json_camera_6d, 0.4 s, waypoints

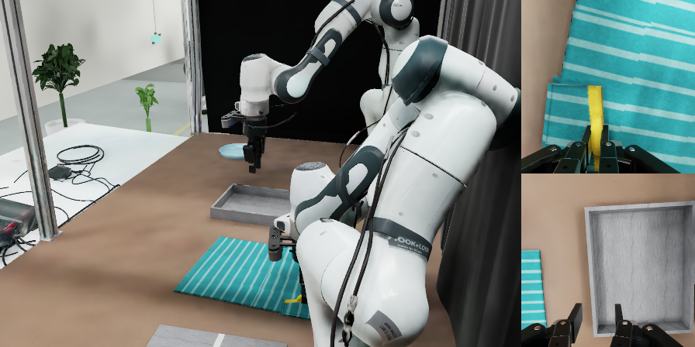R -18 -21 1616, 0 93 37, 34 -34 88, 38. L 112 308 1240, 0 93 36, 6 -36 93, 12. Camera 758, 0 -93 -36
{"right": {"position": [-0.018, -0.021, 1.616], "rotation": [-0.941, -0.124, 0.316, 0.339, -0.343, 0.876], "gripper": 0.038}, "left": {"position": [0.112, 0.308, 1.240], "rotation": [-0.998, -0.020, 0.060, 0.063, -0.363, 0.930], "gripper": 0.012}}

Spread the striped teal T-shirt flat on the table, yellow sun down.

{"right": {"position": [-0.018, -0.021, 1.616], "rotation": [-0.940, -0.125, 0.317, 0.340, -0.343, 0.875], "gripper": 0.039}, "left": {"position": [0.107, 0.286, 1.212], "rotation": [-0.995, 0.046, 0.086, 0.062, -0.383, 0.922], "gripper": 0.000}}
